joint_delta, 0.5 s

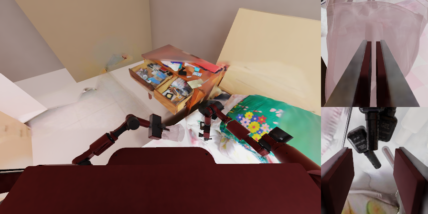R joints 144 -71 -146 -54 41 97 -43, 498 -388 80, -10 -25 -96, 94 -35 0, 32. L joints -103 -95 140 -90 -39 59 47, 461 -47 220, 5 -79 -61, -100 1 -8, 3. Torso joints 39. Base. Camera 95 3 938, 63 0 -78, -1 -100 0

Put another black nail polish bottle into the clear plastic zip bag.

R479487520544469462474498 L500500500500500500500497 B500500500
